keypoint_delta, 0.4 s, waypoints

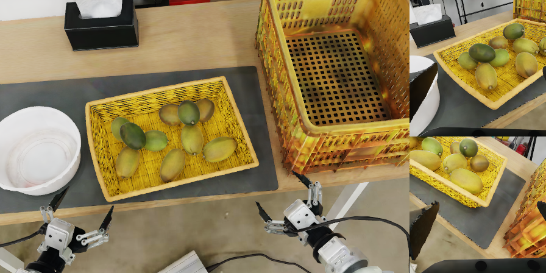R 151 848 329, -46 35 82, 75 -35 57, 101. L -238 828 299, 31 24 92, 93 15 -35, 101. Camera 1003, 0 88 47, 100 0 0

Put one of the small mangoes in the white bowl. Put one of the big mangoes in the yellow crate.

R484464553517560433455544481 L475457597514579413577537492
